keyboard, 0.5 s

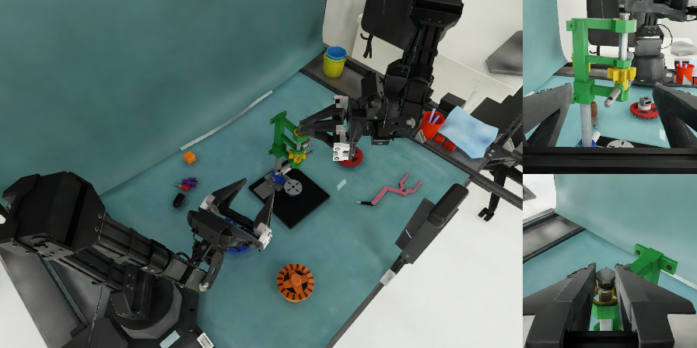R 94 545 537, -98 12 13, 13 -2 99, 13. L -12 606 409, 52 -17 84, 85 0 -53, 62. Camera 824, 0 80 60, 100 0 0

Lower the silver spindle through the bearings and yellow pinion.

R> w1 z13 L> a1 f3 k2
